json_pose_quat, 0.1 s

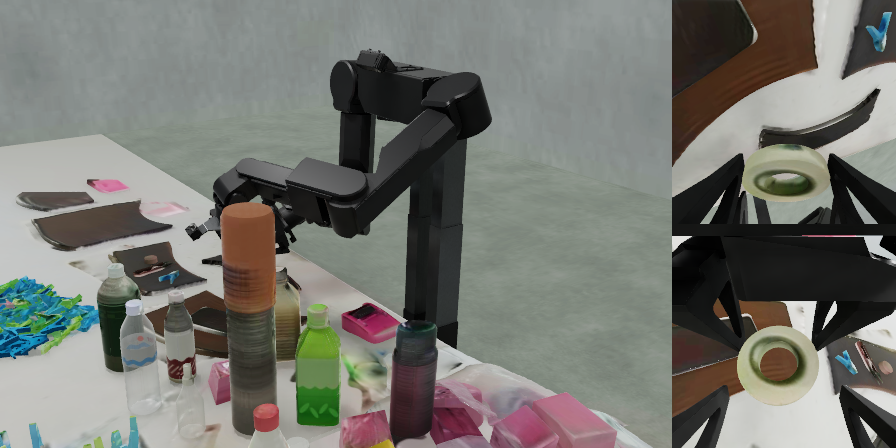R 514 -50 163, 85 -17 -49, 2 -93 36, 85. L 568 -44 161, -13 -36 -92, 3 -93 36, 65. Base. Camera 1202 1429 800, -50 -80 -34, -85 53 0
{"right": {"position": [0.514, -0.050, 0.163], "rotation": [0.153, 0.858, 0.096, 0.480], "gripper": 0.085}, "left": {"position": [0.568, -0.044, 0.161], "rotation": [0.183, 0.981, 0.001, -0.068], "gripper": 0.065}, "base": [0.000, 0.000, 0.000]}

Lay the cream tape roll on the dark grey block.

{"right": {"position": [0.517, -0.049, 0.159], "rotation": [0.152, 0.860, 0.099, 0.477], "gripper": 0.086}, "left": {"rotation": [0.183, 0.981, 0.001, -0.069], "gripper": 0.054}}
